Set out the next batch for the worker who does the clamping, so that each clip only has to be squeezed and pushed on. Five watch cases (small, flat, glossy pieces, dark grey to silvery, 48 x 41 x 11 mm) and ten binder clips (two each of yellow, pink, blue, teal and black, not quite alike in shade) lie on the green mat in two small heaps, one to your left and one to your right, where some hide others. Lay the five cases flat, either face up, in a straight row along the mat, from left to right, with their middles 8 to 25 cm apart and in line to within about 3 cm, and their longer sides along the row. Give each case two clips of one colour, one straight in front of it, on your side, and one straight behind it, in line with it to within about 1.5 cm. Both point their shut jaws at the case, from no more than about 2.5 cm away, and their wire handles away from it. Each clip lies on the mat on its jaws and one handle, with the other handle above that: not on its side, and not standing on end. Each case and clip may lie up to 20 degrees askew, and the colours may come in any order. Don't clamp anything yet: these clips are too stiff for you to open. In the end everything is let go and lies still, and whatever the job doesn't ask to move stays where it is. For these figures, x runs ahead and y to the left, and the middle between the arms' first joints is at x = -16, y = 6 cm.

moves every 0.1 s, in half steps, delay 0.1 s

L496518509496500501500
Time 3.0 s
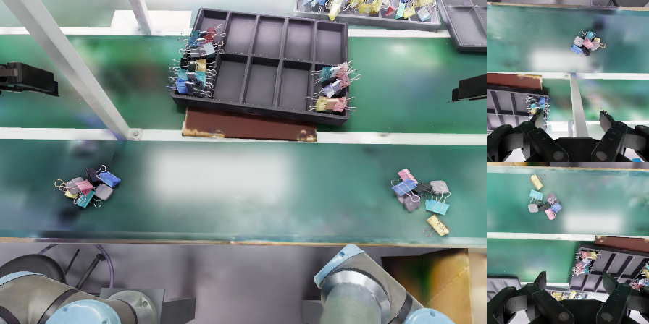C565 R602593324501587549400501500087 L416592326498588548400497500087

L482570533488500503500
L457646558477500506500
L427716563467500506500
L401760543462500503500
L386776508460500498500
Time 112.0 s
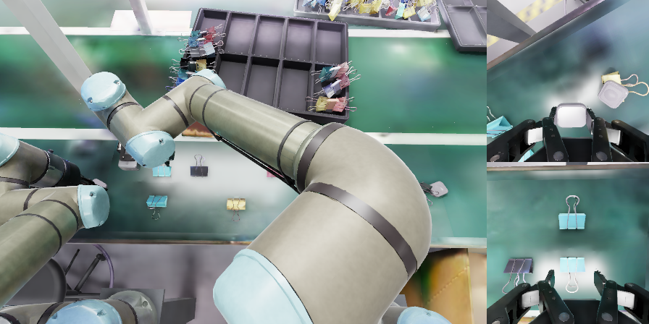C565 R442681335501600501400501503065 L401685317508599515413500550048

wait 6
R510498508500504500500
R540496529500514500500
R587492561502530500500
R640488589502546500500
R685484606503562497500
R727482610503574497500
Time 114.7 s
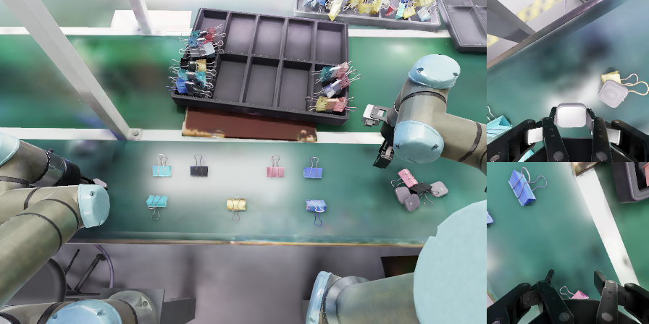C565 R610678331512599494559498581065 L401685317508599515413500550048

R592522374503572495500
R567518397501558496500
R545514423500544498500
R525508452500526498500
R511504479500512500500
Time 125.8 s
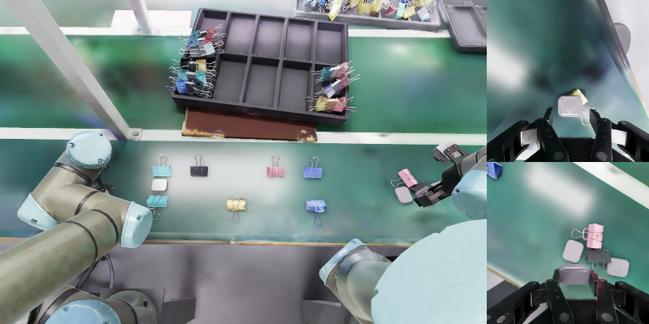C565 R626678308499600502587500549047 L385684320443582509435462434061

R456508523490510509490
R443510529488514509490
R432512531484516510490
R419512532482518509490
R409514533479520507490
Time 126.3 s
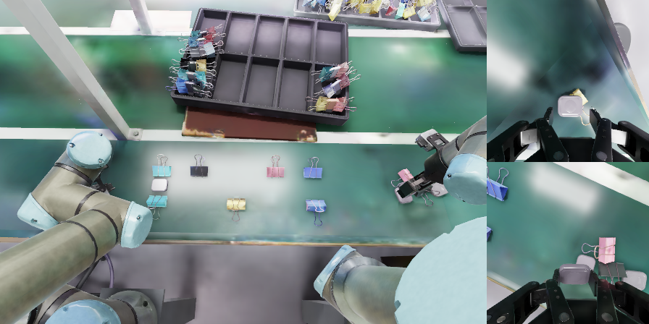C565 R613680314492599493592511539047 L385684320443582509435462434061

R401516531476520504490
R395518526473522500490
R390516521471522499490
R388516515470522495490
R387518510469520491490
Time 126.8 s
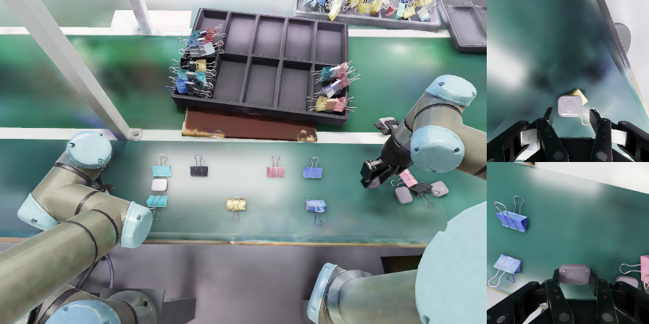C565 R590683320488596475597517519047 L385684320443582509435462434061

R389518503470518487490
R394518496472518486490
R403516491475516483490
R410516487479514483490
R422512486482510484490
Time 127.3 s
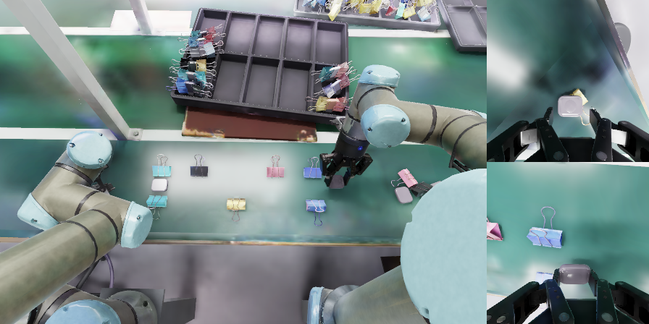C565 R569687320493590458599509504047 L385684320443582509435462434061

R436510485484508485490
R453508487489506488490
R471506491494504491490
R488504495
R498502499
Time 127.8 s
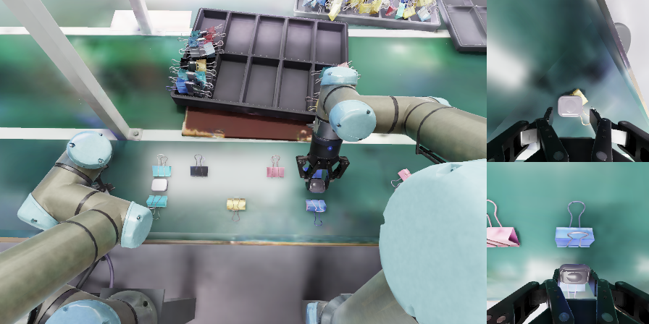C565 R557688318499587450600500498047 L385684320443582509435462434061

hold
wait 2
R500506498 L496506499
R500508498 L492510500
R498510499 L489514499
R500510498 L490512500
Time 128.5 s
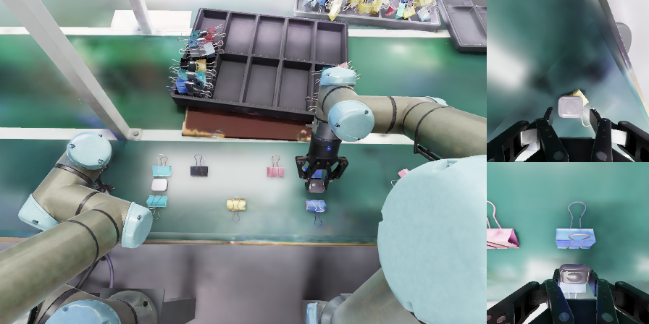C565 R557689318499587450600500498047 L385685320443582509435462434061

R500510498 L492512500
R500508498 L492510500
R500508498 L491510498
R500508498 L491508498
R500508498 L494508500
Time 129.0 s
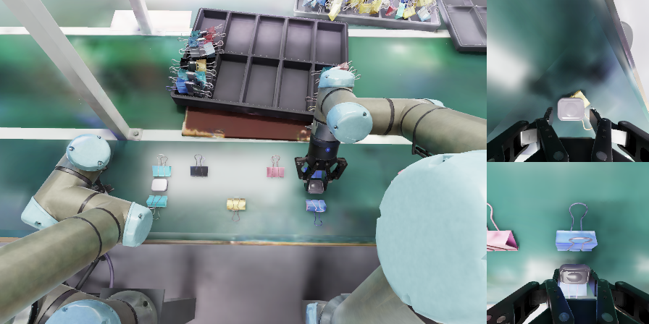C565 R557691318500587450600500498047 L383687320443582509435462434061

R500506498 L494508500
R500504498 L496506499
R500504498 L494506500
R500504498 L496504499
R500506498 L494506500
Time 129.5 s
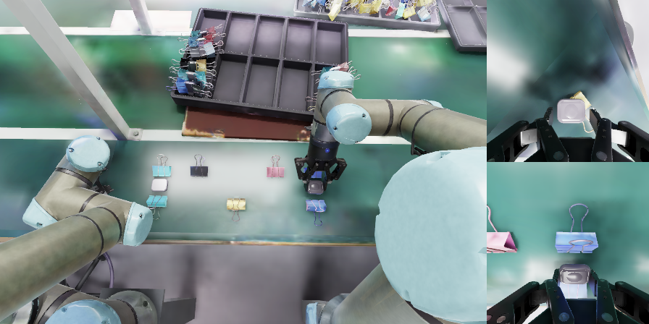C565 R557692318500587450600500498047 L382689320443582509435462434061

R500504498 L496504499
R500504498 L496504499
R500504498 L496504499
R500504500 L496506499
R500504500 L496506499
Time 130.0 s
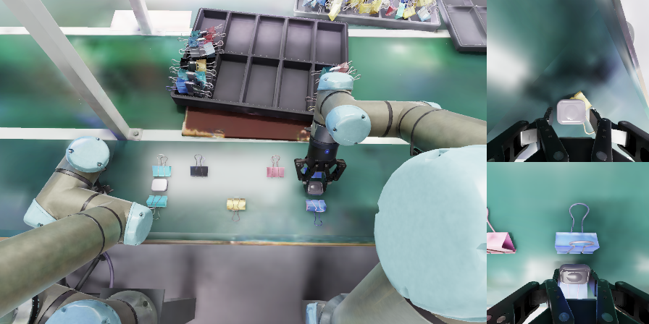C565 R557693318500587450600500498047 L381690320443582509435462434061

R500504500 L496504499
R500504500 L494504500
R500504500 L494504500
L496504499
hold
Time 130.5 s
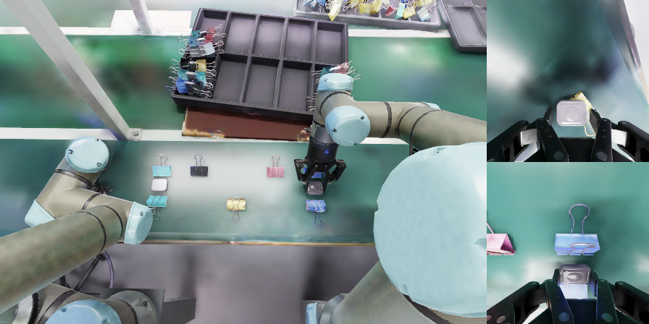C565 R557693318500587450600500498047 L381690321443582509435462434061

hold
hold
hold
R500502498500500500514 L500500498500500500460
R500500498500500500513 L500500498500500500460
R500500500500500500513 L500500500500500500460
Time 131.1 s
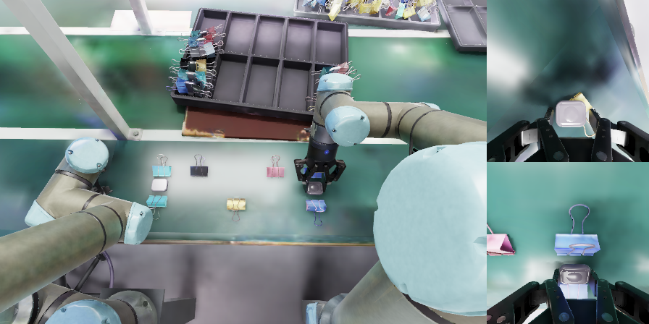C565 R557694318499587450600500498049 L381691320443582509435462434054

R500500500500500500508 L500500502500500500460
L500500502500500500460
L500500502500500500460
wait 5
R500490506 L500488500
R501478512 L500476500
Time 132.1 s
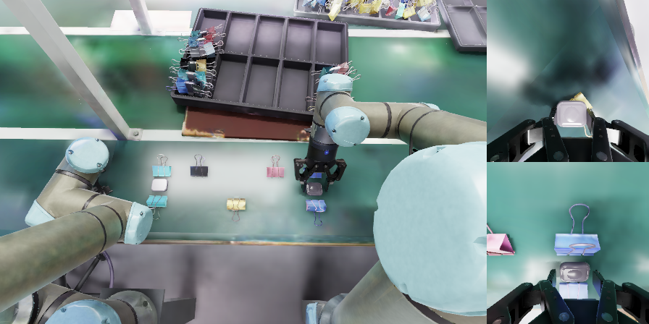C565 R557694318499586450600500498060 L381691320443582509435462434048

R500470518 L500466500
R501478512 L500478500
R500482510 L500480500
R500482510 L500482500
R499476513 L500474500
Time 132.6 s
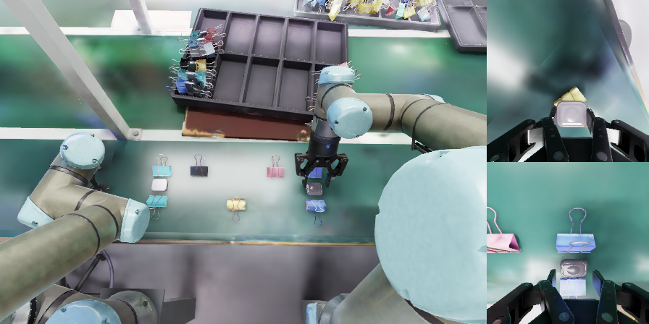C565 R557689320499586450600500498060 L381686320443582509435462434048

R500474510 L500474500
R499472504 L500474500
R500472502 L500474500
R500482502 L500484500
R500492502 L500492500
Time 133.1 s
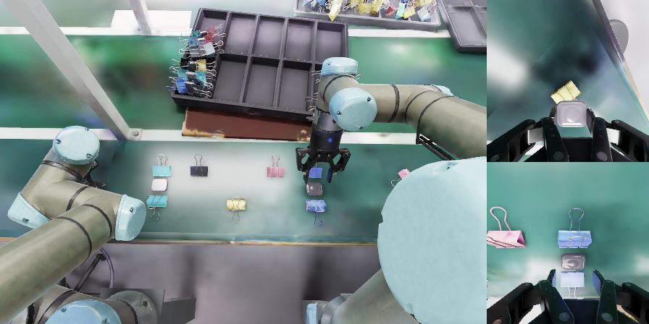C565 R557684321500586450600500498060 L381680320443582509435462434048

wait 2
R508498506500504500500
R531496517502514500500
R568496533504528499500
R608496543506542499500
R640492548510554498500
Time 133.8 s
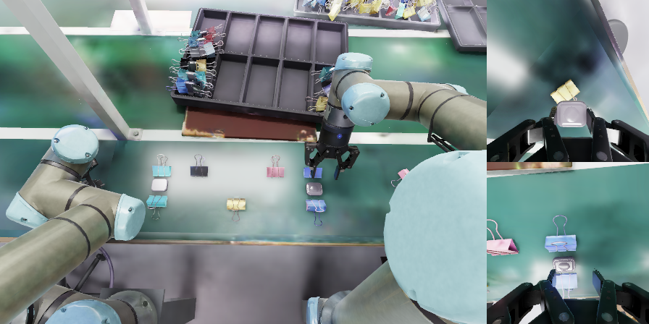C565 R564683325494587451599499487060 L381680320443582509435462434048

R668490545509564496500
R692488533511570495500
R706488517509574494500
R713488496511576493500
R709488479509574494500
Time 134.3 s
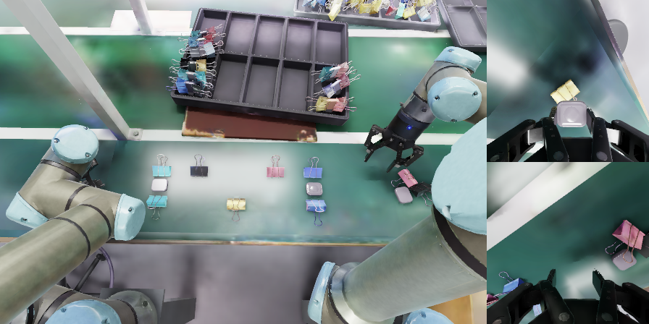C565 R604681332476591466580499440060 L381680320443582509435462434048

R699488463509570494500
R678488452505562495500
R650488448504554493500
R613490455503540495500
R568494469503526497500
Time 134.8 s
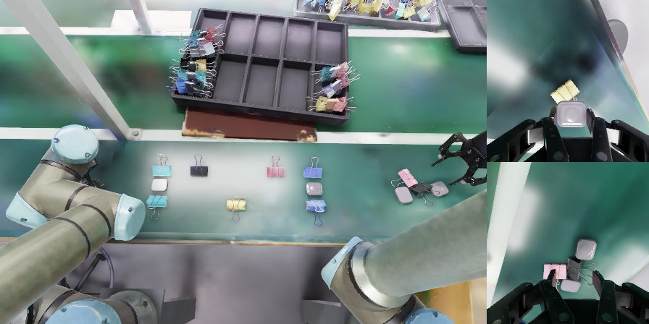C565 R645679323468593485541499409060 L381680320443582509435462434048

R530496486502510500500
R509498496
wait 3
L512502505499502496490
L548510517493510489490
L603520532484522477490
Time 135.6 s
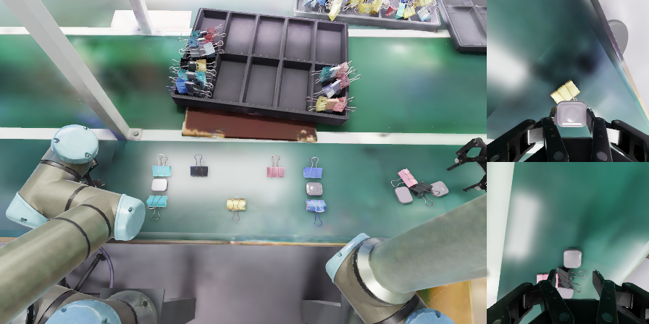C565 R651678320467594488534500406060 L383680321445583509434463435048

L659530543476534469490
L702530540469544460490
L730526529466548455490
L748516510464552453490
L747508490464550455490
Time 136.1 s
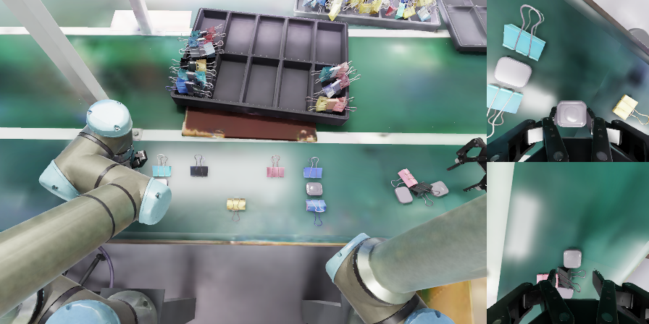C565 R651678320467594488534500406060 L421686328471596503410474464048

L732498473465548459490
L701490464468542463490
L658486465474532471490
L600490473485520481490
L544496487494508493490
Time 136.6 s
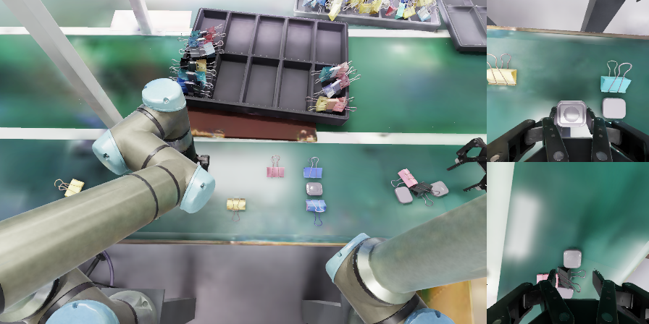C565 R651678320467594488534500406060 L467684322498599484400498499048

L512500497
hold
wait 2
R500512500500502500494 L502506500
R498522500500502500494 L502514500
R498532499500502500495 L502518500
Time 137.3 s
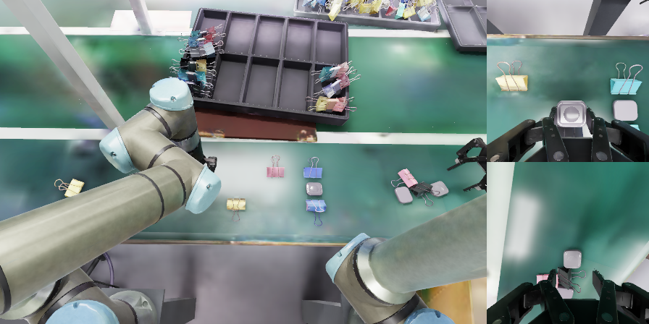C565 R651679320468594489534500406057 L470685321500599483400500501048

R496532499 L500520498
R498522499 L500512498
R496520499 L500512498
R494520500 L500512500
R494522500 L500514500
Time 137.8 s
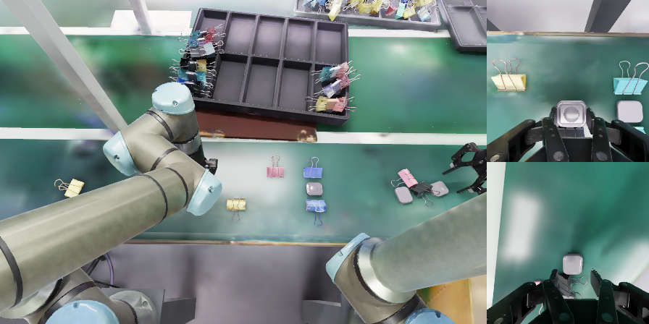C565 R651684320468594489534500406055 L470688321500599483400500501048

R494520500 L500514500
R493518498 L500512498
R491518498 L500512498
R491516498 L500510498
R492514500 L500510498
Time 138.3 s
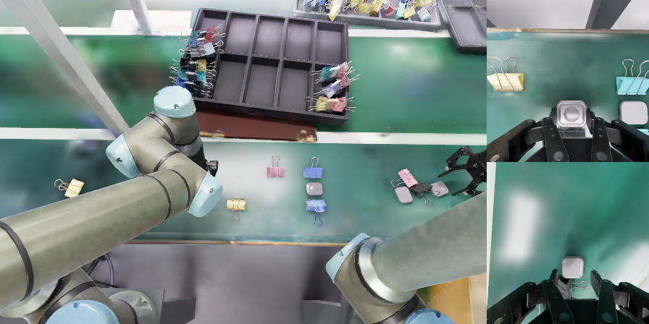C565 R650688319468594489533500406055 L470690321500599483400500501048

R494514500 L500508498
R494514500 L500508500
R494512500 L500506500
R494512500 L500506500
R494510500 L498506499
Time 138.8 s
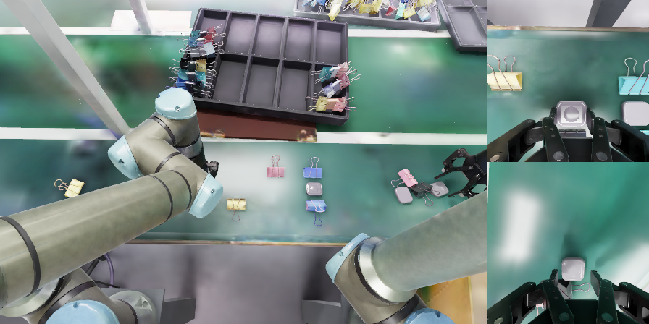C565 R649690319468594489533500406055 L470692321500599483400500501048

R494510500 L498506499
R494508500 L498506499
R496508501 L500504500
R496508501 L500506500
R496508501 L500504498
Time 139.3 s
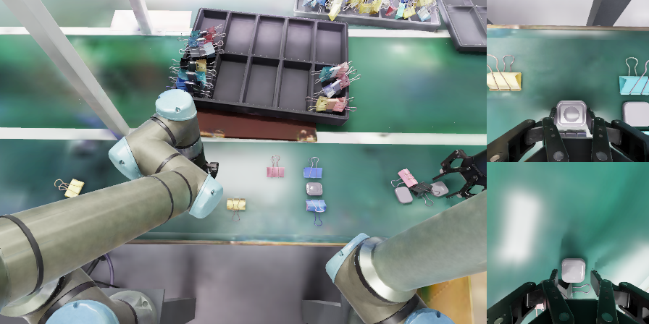C565 R648692319468594489533500406055 L470693321500599483400500501048

R494508500 L498504499
R494508500 L498504499
R494508500 L500504500
R496508499 L500506500
R496508499 L500506498
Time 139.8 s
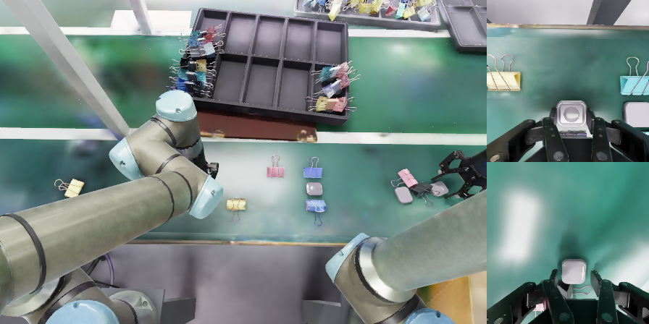C565 R648693319468594489533500406055 L470693321500599483400500501048

R496508499 L498506499
R496506501 L498504499
R496506499
R496504501
R496502501
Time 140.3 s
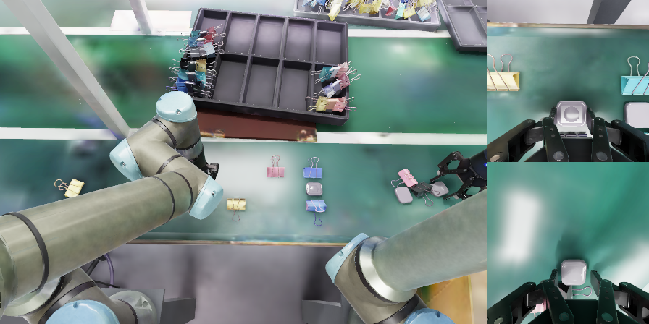C565 R647694319468594489534500406055 L470694321500599483400500501048

hold
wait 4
R500500500500500500460 L500500500500500500514
R500500500500500500460 L500500500500500500513
R500500500500500500460 L500500500500500500513
R500500500500500500460 L500500500500500500508
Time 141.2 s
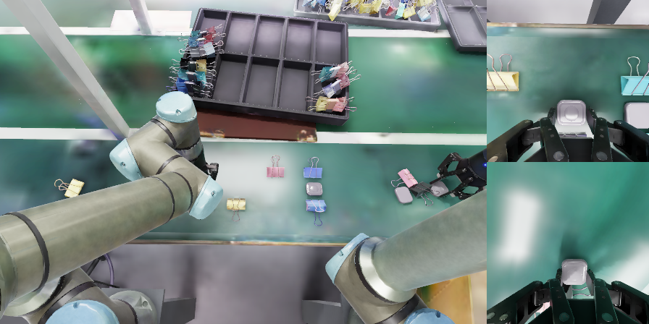C565 R647694319468594489534500406040 L470694321500599483400500501057

R500500500500500500460
R500500500500500500460
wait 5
R509494496 L500496502
R516486490 L500494502
R521480486 L500490502
R515476492 L502488501
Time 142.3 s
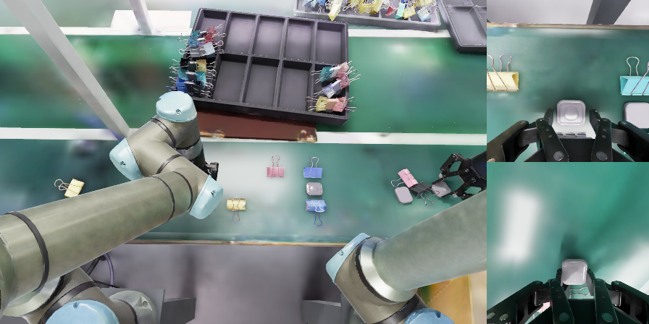C565 R649693318467594489534500406040 L470694321499598483400500501061

R508474498 L503488503
R502474500 L503488503
R502480500 L501492504
R502482500 L501486504
R502478500 L501480506
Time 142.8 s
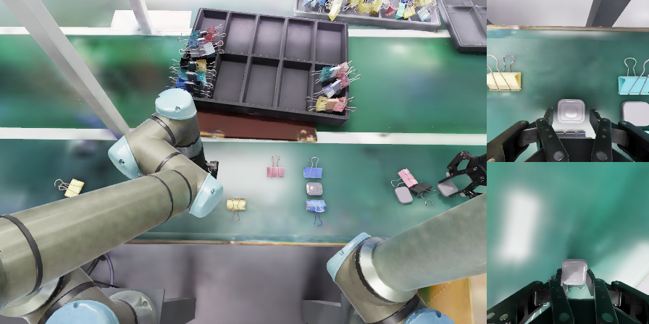C565 R650688317467594489534500406040 L470692322499598483400500501061

R502474500 L501472506
R502472500 L501472506
R502474500 L501472504
R502474500 L503472503
R502474500 L501472504
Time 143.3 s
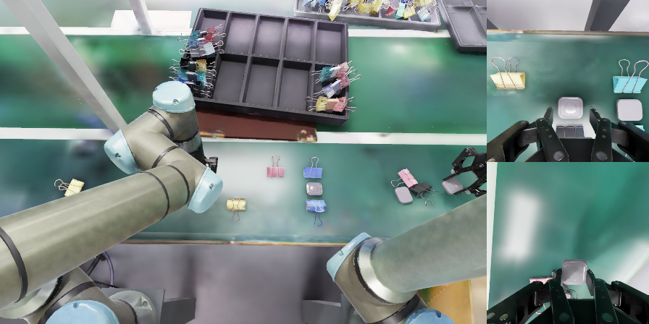C565 R650683317467594489534500406040 L470687322499598483400500501061

R502474500 L503472503
R502482500 L500482502
R502490500 L502490501
hold
hold
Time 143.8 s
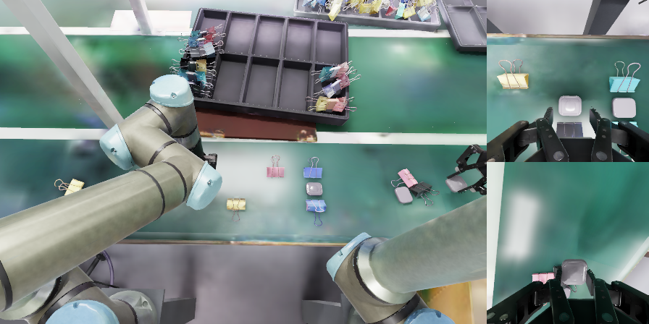C565 R650679317467594489534500406040 L470683323499599483400500501061

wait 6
L489500505500496500500
L455500519502482501500
L406500536505460503500
L357500546509438504500
L315502542512422505500
L285502531514410507500
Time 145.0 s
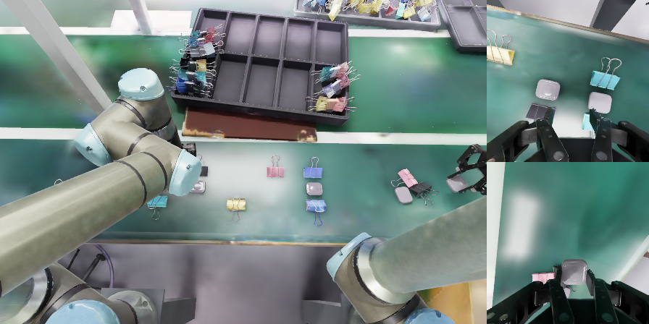C565 R650679317468594489534500406040 L452683329502599487403498475061

L266500511513404509500
L261500485513402509500
L270498461513406509500
L292500443513412509500
L323498437508424508500
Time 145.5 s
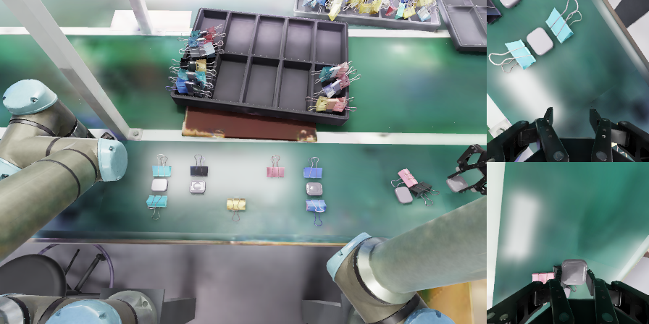C565 R650679317468594489534500406040 L401683328500600499445499416061

L368498440506440507500
L418498459503464503500
L464500478502484501500
L490502494
hold
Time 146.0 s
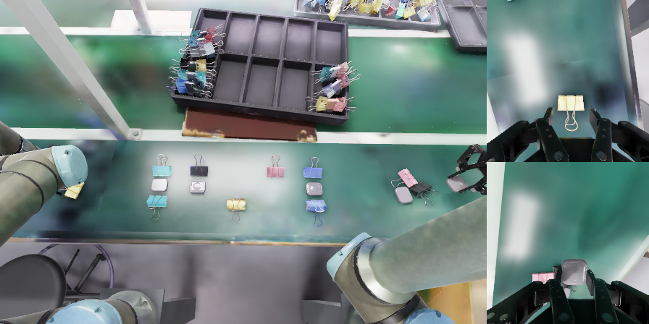C565 R650679317468594489534500406040 L379682319496600502477501403061

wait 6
R495502503500498500490
R482502511502488500490
R463500524506474499490
R441500535510458498490
R421500547512446497490
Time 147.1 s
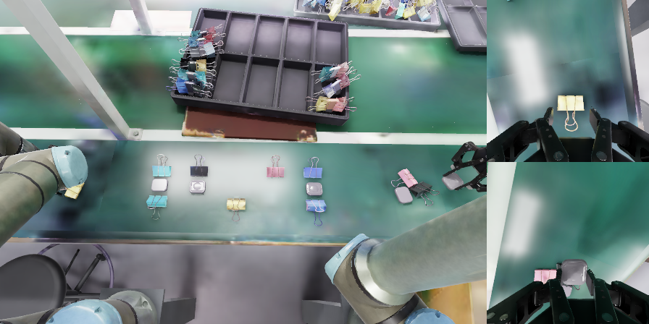C565 R646679320469594488543502410040 L379682318496600502477501403061

R401502551514434499490
R384502556516424498490
R369502553516414498490
R353500549518406498490
R341500542518400500490
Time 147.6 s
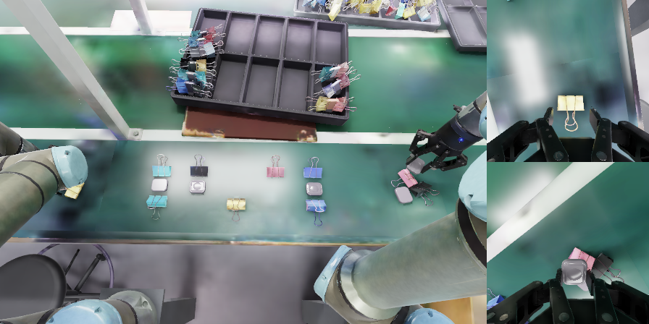C565 R619679333481597484588510454040 L379682318496600502477501403061

R331500532518396500490
R326500521516394500490
R322498507516392500490
R323498495517392502490
R326498481515392502490
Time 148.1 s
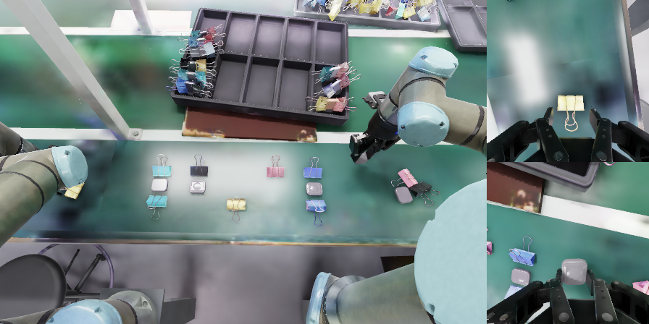C565 R580678337493599487593511536040 L379682318496600502477501403061

R334498471515396500490
R344498463513400501490
R356498453513406501490
R372498449511414501490
R388498448510424500490
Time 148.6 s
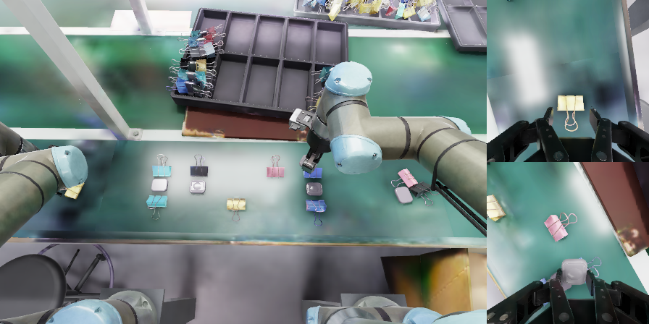C565 R549678330499600494547506588040 L379682318496600502477501403061

R405498451508434500490
R425500457506446500490
R446500466504462501490
R468502477502476500490
R485502489500490500490
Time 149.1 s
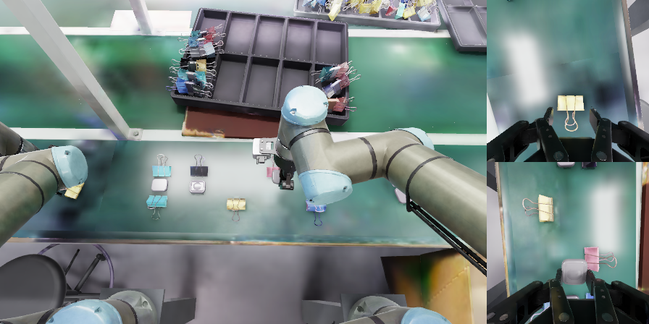C565 R531677321500600500505500600040 L379682318496600502477501403061

R497502497
hold
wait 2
R500514498 L500510500499500496506
R500524498 L498520500499498494506
R500524498 L498518500499498494506
